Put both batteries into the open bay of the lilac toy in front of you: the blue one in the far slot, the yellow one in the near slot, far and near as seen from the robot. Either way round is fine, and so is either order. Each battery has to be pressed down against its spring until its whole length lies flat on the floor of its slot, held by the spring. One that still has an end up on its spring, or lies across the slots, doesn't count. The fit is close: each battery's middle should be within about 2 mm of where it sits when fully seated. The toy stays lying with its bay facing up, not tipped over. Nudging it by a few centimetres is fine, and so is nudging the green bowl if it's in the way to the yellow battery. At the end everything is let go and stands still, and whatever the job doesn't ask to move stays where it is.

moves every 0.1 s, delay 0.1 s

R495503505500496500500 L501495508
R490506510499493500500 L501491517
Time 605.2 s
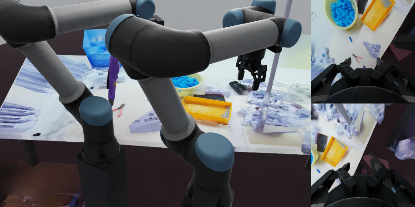C531 R584627494497600499533500406085 L484622552500600502534502406085

R479513523499485500500 L502482534
R469520534498477501500 L503474548
R455529548497467501500 L495469564
R444536559496460502500 L486467575
R436541567495454502500 L468471580
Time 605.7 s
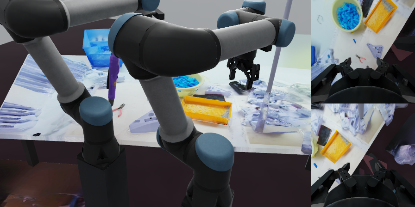C531 R577630502498600498550499413085 L485616563500600502534502406085

R431544572495450502500 L453477582
R428545575495448501500 L439484579
R427546576495448501500 L430489576
R426546577495447501500 L425493571
R426546577495447501500 L423496568
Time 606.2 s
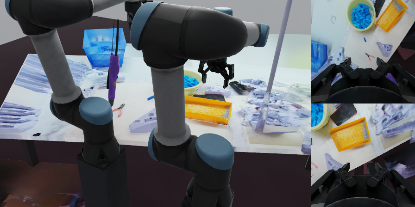C531 R557643523499600492586496449085 L470609587500600502534502406085

R426546577495447501500 L427497561
R426546577495447501500 L432498556
R426547578495447501500 L443499547
R426547578494447501500 L451499540
R426547578494447501500 L463500530
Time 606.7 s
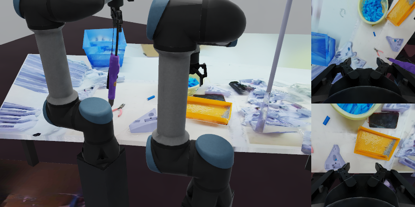C531 R535656546504599488600496502085 L449608604500600502534502406085

R427547578494447501500 L473500522
R427547577495447501500 L482501514
R427547577495447501500 L490501508
R430544574494460500500 L494502504
R433542570493473498500 L497502502
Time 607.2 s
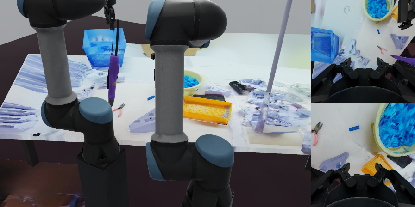C531 R512669569511599487584498554085 L441607611500600502534502406085

R441536561493484497500 L498502501
R448532553493492496500 L499502500
R459525540495496496500
R468520531496498497500
R479514519497499498500
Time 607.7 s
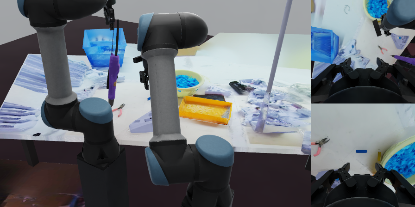C531 R495679587516597483573500568085 L441608611500600502534502406085

R487510511
R493507505
R496505501
R498504499
R499503498
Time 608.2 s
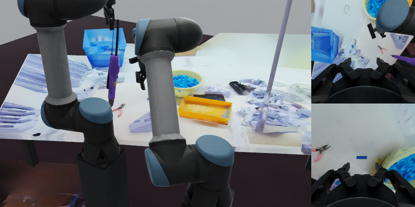C531 R491681591517597482573500569085 L441608611500600501534501406085

R499503498
R499502499
hold
hold
hold
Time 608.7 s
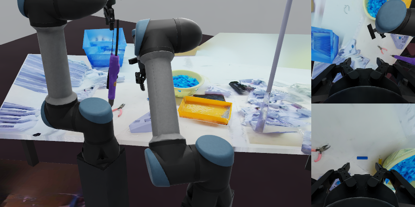C531 R491682590518597481573500569085 L441608611500600501534501406085

hold
hold
R500508498500501500480
R499516496500501500480
R500523495500501500480
R500528493
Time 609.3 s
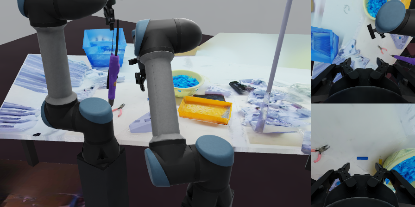C531 R490683590518597481573500569081 L441608611500600501534501406085

R501527493500501500489
R502525494
R502521495
R502518495
R502513496
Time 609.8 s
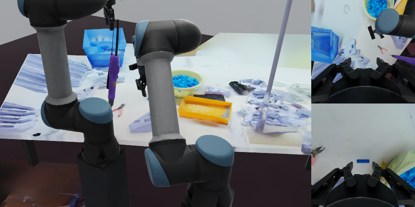C531 R491690589518597481573500568065 L441608611500600501534501406085

R502509497
R502506498
R502504498
R502503499500500500460
R501502499500500500460
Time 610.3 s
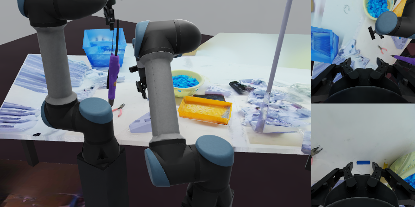C531 R491692588518597481573500568065 L441608611500600501534501406085

R501501500500500500460
hold
R500499500500500500460
R500497500500500500460
R500497500500500500460
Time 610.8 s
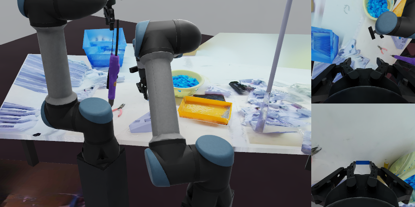C531 R491693588518597481573500568047 L441608611500600501534501406085

R500497500500500500460
R500497500
R500497500
R500497500
R500497500
R500497500
R500497500
R500497500
R500497500
R500497500
R500497500
R500497500
R500497500
R498487502
R496476504501500501490
R495464492502503500490
R493453480503506500490
R495455454504513498490
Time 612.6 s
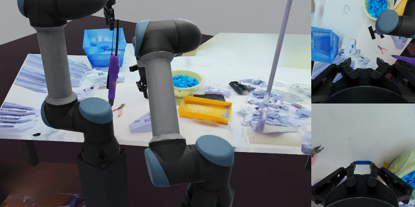C531 R491690588517597481574500567047 L441608611500600501534501406085

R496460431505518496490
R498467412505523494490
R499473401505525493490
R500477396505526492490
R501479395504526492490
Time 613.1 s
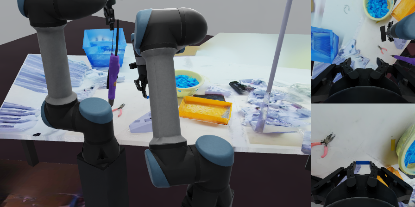C531 R491680567518597481585494552046 L441608611500600501534501406085

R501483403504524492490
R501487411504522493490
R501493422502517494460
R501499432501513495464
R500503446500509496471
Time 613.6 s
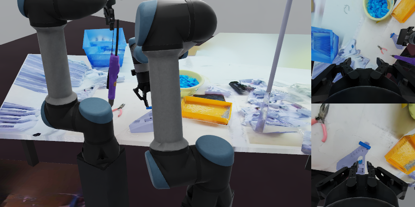C531 R493676539521596480595486530026 L441608611500600501534501406085

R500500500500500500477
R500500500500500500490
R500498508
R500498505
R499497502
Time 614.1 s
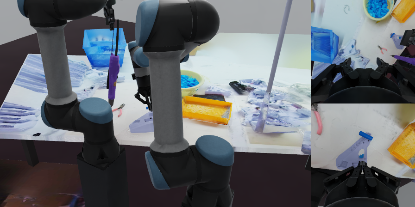C531 R493677533521595478595485526001 L441608611500600501534501406085

R499497502
R499497502
R498497512504505500540
R497497522507510501540
R496498538513518502540
R495499552518525502540
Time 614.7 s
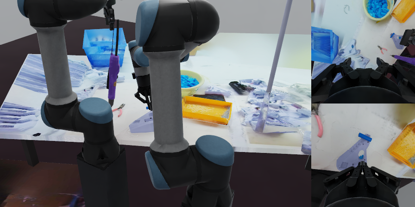C531 R493677535520596480596484522005 L441608611500600501534501406085

R495499557519528502540
R495500558520528502540
R496499549516524502526
R496499540514520502524
R498499528509513502520
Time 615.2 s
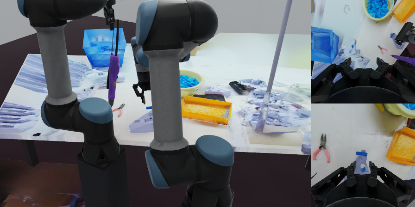C531 R491677550514599493599485494051 L441608611500600501534501406085

R498499518506508501508
R499499510503505501500
R499499506
R500499503
R500499502
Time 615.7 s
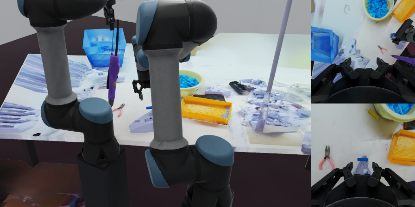C531 R491677555512599498598487484065 L441608611500600501534501406085

R500499502
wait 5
R501509499500500499500
R502517498500500498500
R503523498
R504528497499500497500
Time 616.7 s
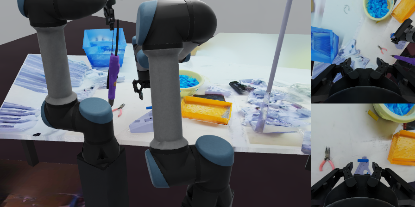C531 R491678556513599498598487483065 L441608611500600501534501406085

R503526496
R502524496
R502520496
R501517496
R500512496
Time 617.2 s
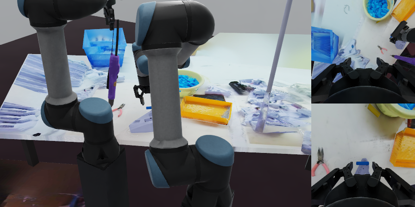C531 R492685556515599498597485483065 L441608611500600501534501406085

R500508496
R500505497
R500504497
R500503497500500500460
R500502498500500500460
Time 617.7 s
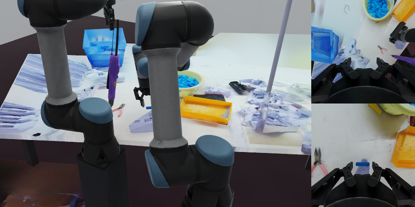C531 R492687555515599498597485483065 L441608611500600501534501406085

R499501498500500500460
R499499499
R499499500500500500460
R499499500500500500460
R500499500500500500460
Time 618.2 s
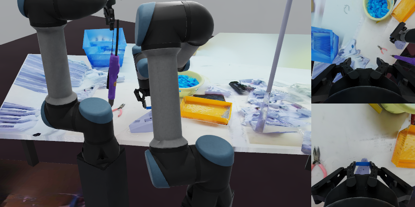C531 R492688555515599498597485483047 L441608611500600501534501406085

R500499500500500500460
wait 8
R498487501
R497475501500500501490
R495465488495495501490
R494457476491490501490
R495463454480481500490
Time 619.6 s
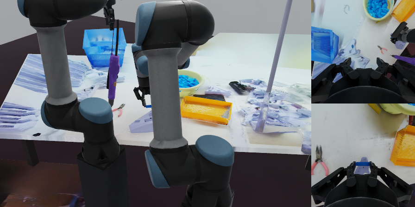C531 R492684553515599496598485484047 L441608611500600501534501406085

R497470436471472499490
R498481432471472499490
R499489434473474499490
R500498447480480499490
R500505459486486498490
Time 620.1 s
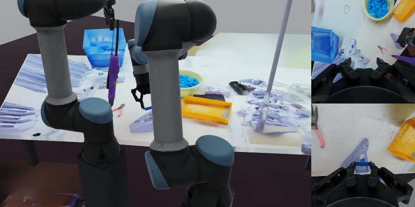C531 R491677536520595475598483512047 L441608611500600501534501406085

R501506473492491499490
R501504484495495499490
R500502492498497499490
R500500497
hold
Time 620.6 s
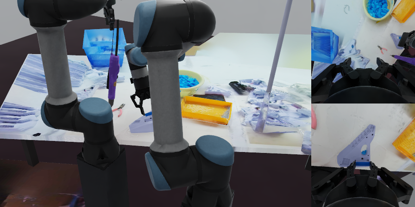C531 R491679528524591468596483523047 L441608611500600501534501406085

hold
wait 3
R501503498500500501490
R501507497501500502490
R501509496
R502511497
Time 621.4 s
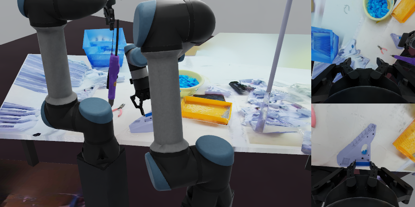C531 R491679527525591468595483524047 L441608611500600501534501406085

R501510497
R500509498
R500508499500501503490
R500507499500501504490
R500506500499502505490
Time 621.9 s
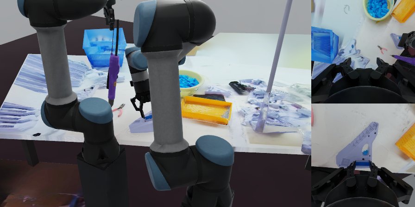C531 R491682526523592469596484524047 L441608611500600501534501406085

R501506500499502505490
R501504500500502504490
R501503501
R501501501
hold
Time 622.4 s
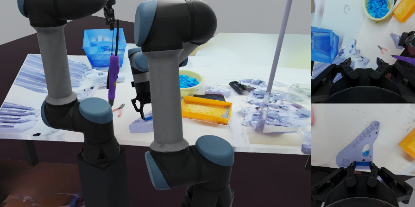C531 R491684525519593468597488523047 L441608611500600501534501406085

hold
hold
hold
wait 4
R500500500499500500514
R500500500499500500512
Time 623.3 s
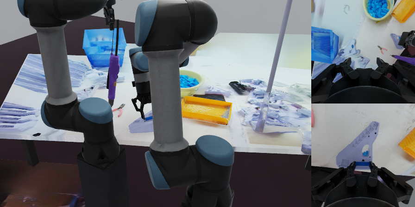C531 R492683526518593468597489522047 L441608611500600501534501406085

R500500500500500500512
R500500500500500500512
R499497501500500500512
R499493502
R499489503502500500500
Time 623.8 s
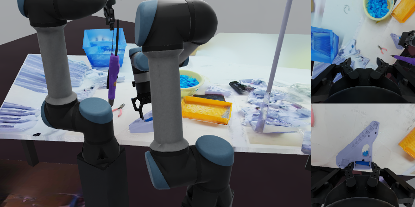C531 R492683526518593468597489522059 L441608611500600501534501406085

R499485503504500500500
R501487502506500501460
R502490500508500501460
R503493498508500501460
R504496497508500501490
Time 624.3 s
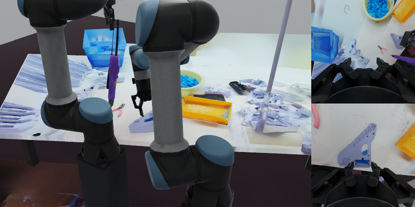C531 R492680526517594471597489522054 L441608611500600501534501406085

R504497496506500501460
R504498497504500500465
R503499497503499500480
R502499498502499500482
R502500498501500500486
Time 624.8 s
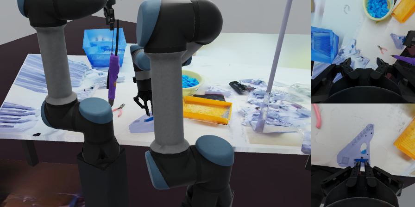C531 R493679526517596477597488521009 L441608611500600501534501406085

hold
hold
hold
hold
hold
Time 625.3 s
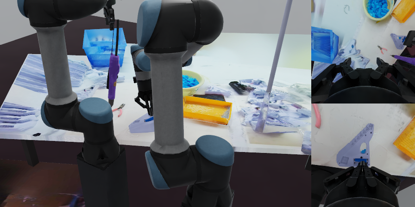C531 R493679525517596477597488521001 L441608611500600501534501406085

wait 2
R500504499
R500507498
R500510498
R500512497
R501512497
R501512497
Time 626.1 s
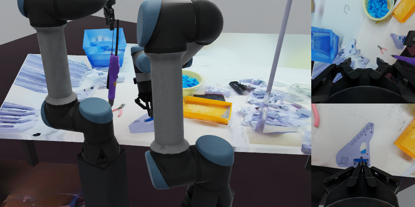C531 R493681525516596478597488521001 L441608611500600501534501406085

R501510498
R501510497
R500508498
R500506498
R500505498
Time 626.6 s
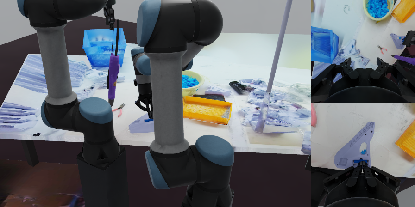C531 R494683524516596478597488521001 L441608611500600501534501406085

R500504499
R500504499
R500503499
R500502499
hold
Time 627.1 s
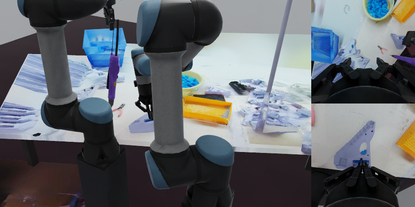C531 R494683524517596478597488521001 L441608611500600501534501406085

hold
R498491502499500500540
R496480505499500500540
R499475522506506499540
R502472539513512499540
R508477564525523497540
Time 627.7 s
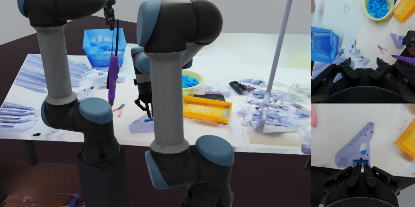C531 R493681526517596478597488520016 L441608611500600501534501406085

R514484583534533495537
R519489598541540494522
R523494607545545493520
R525496611548547493516
R526497612549548493506
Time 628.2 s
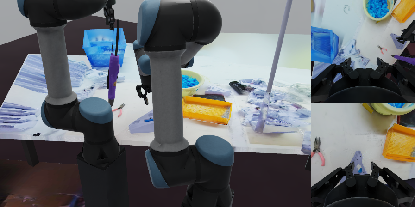C531 R497678550518598506597483482058 L441608611500600501534501406085

R525501605547542493500
R523504596544537492500
R518510582538525489500
R514516570533516486500
R510517554526509486500
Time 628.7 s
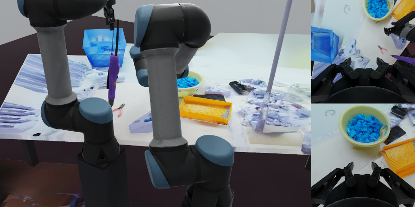C531 R504680580535585539579495439061 L441608611500600501534501406085

R507516542520504487500
R503511527513502491500
R501506517508500494500
R499502510505500497500
R498499506
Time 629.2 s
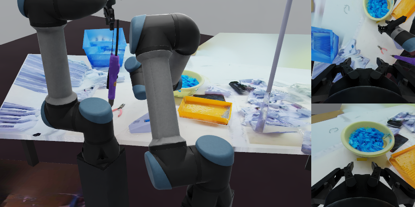C531 R506684592546572552575499434061 L441608611500600501534501406085

R497498504
R497497503
R497497502
R498498501
hold
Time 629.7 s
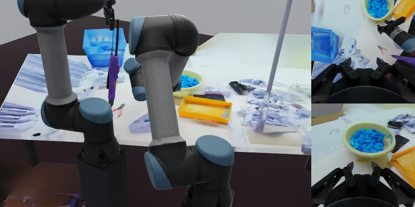C531 R505684593547570553575500434061 L441608611500600501534501406085

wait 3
R506507504
R511514509
R515520513499501500500
R518523516
R517522515
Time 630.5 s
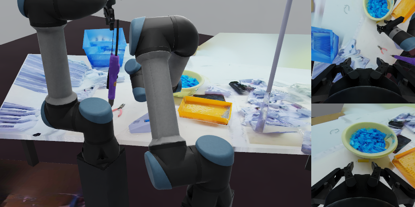C531 R507687594547570553576500434061 L441608611500600501534501406085

R516520514
R513517511
R511514510
R508510507
R506507504
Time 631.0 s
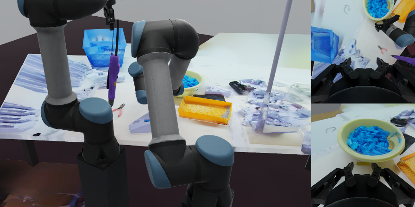C531 R510692598547571553575499434061 L441608611500600501534501406085

R505504503
R504503501
R503502501500500500460
R503501501500500500460
R502501500500500500460
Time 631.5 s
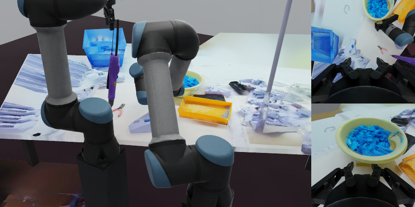C531 R511693599547571553575499434061 L441608611500600501534501406085

hold
R501500500500501500460
R501501500500501500460
R500501499500500500460
R500501499500500500460
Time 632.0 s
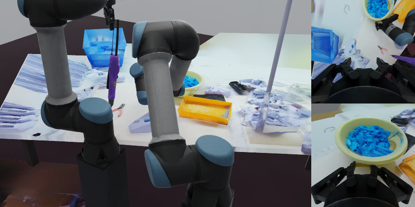C531 R511693599547571553575500434047 L441608611500600501534501406085

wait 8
R494492494498500502490
R488484488496500503490
R483475474491498506490
R479466462488495508490
R479461446476486512490
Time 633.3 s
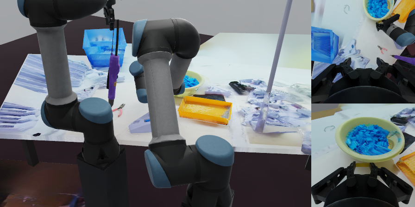C531 R510691596545573550575499434047 L441608611500600501534501406085

R481459432466478515490
R483458419458470518490
R486457409452465520490
R487458404450463521490
R488458402449463522490
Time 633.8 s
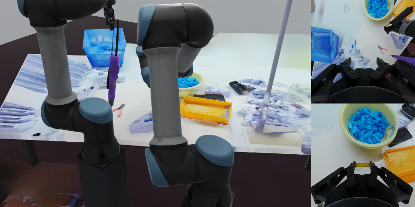C531 R505681576525593527589489456046 L441608611500600501534501406085

R487465408454466520490
R485470416459469518490
R482480425470474513490
R479489432480478509490
R476499438488481506490
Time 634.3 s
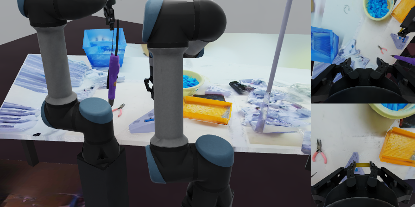C531 R502673549505599485600494494046 L441608611500600501534501406085

R473507442492483504490
R472512445495484502490
R471515448496485501490
R475513457497488501490
R479511465498490501490
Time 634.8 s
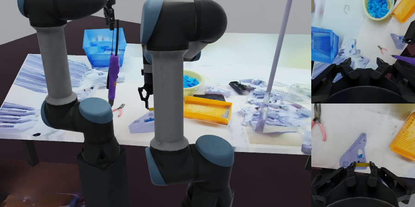C531 R495676531505597476599498512046 L441608611500600501534501406085

R486506477499493501490
R491502486500496500490
R495499493
R497498497
R498497499
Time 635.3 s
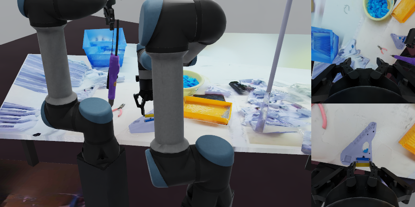C531 R492679524506596474598499518046 L441608611500600501534501406085

R498497500
R498497500
R499497500
hold
hold
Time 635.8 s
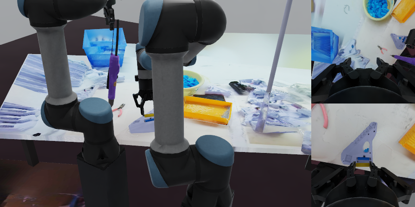C531 R491678524506597475598498519046 L441608611500600501534501406085

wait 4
R501506499
R501511497
R502514496
R502515496
R504513497
